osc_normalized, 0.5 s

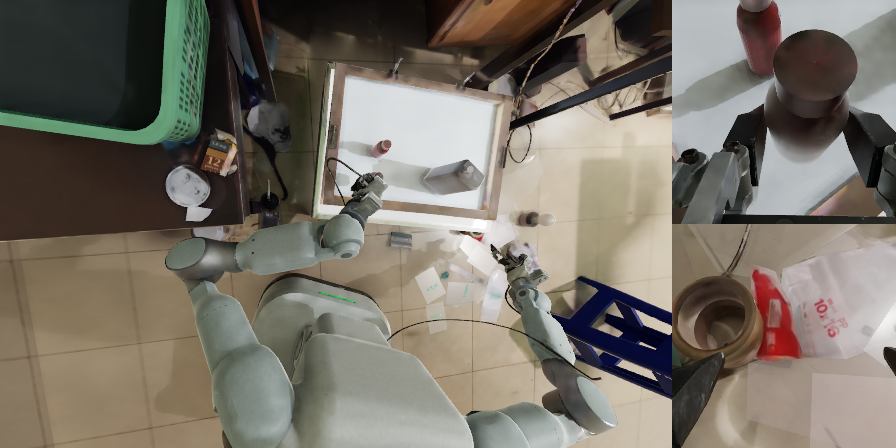R 451 -695 156, 57 -9 -82, -17 -99 0, 100. L 504 58 373, 67 -27 -70, -36 -93 1, 44. Camera 344 249 1089, -3 -17 -99, 32 -94 15

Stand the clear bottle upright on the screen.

[0.000, 0.000, 0.000, 0.000, 0.000, 0.000, -1.00, 0.202, -0.244, -0.372, 0.014, 0.001, -0.084, 1.00]
